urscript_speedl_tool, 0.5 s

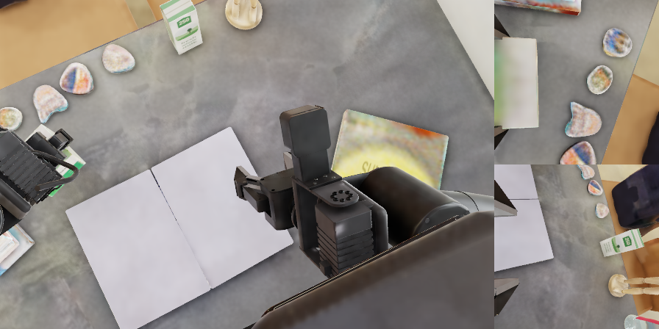R 25 696 123, -36 79 49, 92 22 32, 65. L -339 814 159, -25 94 23, 68 0 73, 77. Camera 919, 0 98 18, 100 0 0

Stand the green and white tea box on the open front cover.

speedl(in_tool([0.000, 0.000, 0.000, 0.00, 0.00, 0.00]), a=5) # right
rq_move(98) # right
speedl(in_tool([-0.091, 0.000, -0.037, -0.05, -0.01, 0.14]), a=5) # left
rq_move(135) # left
